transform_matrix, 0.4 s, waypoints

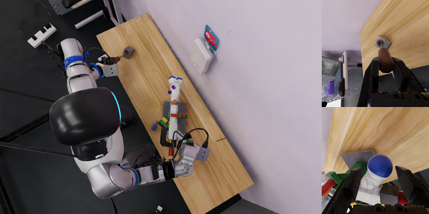R 277 -73 95, 13 35 -93, -57 -74 -36, 60. L 92 380 82, 69 51 -51, -6 -66 -75, 22. Camera 148 -161 1067, 8 26 -96, 95 -30 0
right matrix: 0.813 -0.569 0.128 0.277 -0.574 -0.741 0.349 -0.073 -0.104 -0.357 -0.928 0.095; gripper: 0.060
left matrix: 0.724 -0.062 0.687 0.092 -0.545 -0.662 0.514 0.380 0.423 -0.747 -0.513 0.082; gripper: 0.022

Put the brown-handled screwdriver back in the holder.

right matrix: 0.812 -0.569 0.127 0.277 -0.574 -0.741 0.349 -0.073 -0.104 -0.356 -0.929 0.095
left matrix: 0.721 -0.054 0.691 0.099 -0.547 -0.657 0.519 0.387 0.426 -0.752 -0.503 0.079; gripper: 0.000
